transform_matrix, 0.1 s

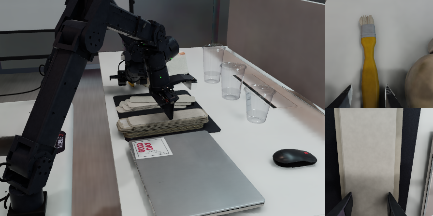R 355 7 52, 25 2 -97, 9 -100 0, 40. L 296 404 14, 1 81 -59, 100 -2 -1, 39. Camera 143 -899 475, 19 90 -40, 98 -21 0
right matrix: 0.965 0.090 0.246 0.355 0.088 -0.996 0.021 0.007 0.247 0.001 -0.969 0.052; gripper: 0.040
left matrix: 0.016 1.000 0.011 0.296 0.585 -0.018 0.811 0.404 0.811 -0.007 -0.585 0.014; gripper: 0.039

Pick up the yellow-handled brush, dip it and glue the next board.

left matrix: 0.027 1.000 0.011 0.296 0.578 -0.024 0.816 0.409 0.816 -0.016 -0.578 0.008; gripper: 0.038
